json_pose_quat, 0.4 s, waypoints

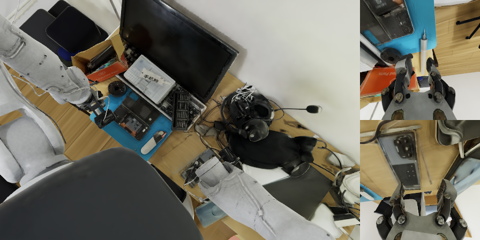R 269 -86 36, 0 0 -100, -5 -100 0, 88. L 127 403 73, 1 3 -100, -100 9 0, 32. Camera 203 -11 1010, 14 16 -98, 75 -66 0
{"right": {"position": [0.269, -0.086, 0.036], "rotation": [0.001, 1.000, -0.024, -0.001], "gripper": 0.088}, "left": {"position": [0.127, 0.403, 0.073], "rotation": [0.013, -0.675, 0.737, 0.009], "gripper": 0.032}}

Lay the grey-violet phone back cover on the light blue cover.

{"right": {"position": [0.283, -0.045, 0.034], "rotation": [0.002, 1.000, 0.006, 0.001]}, "left": {"position": [0.127, 0.404, 0.072], "rotation": [0.013, -0.675, 0.738, 0.010]}}
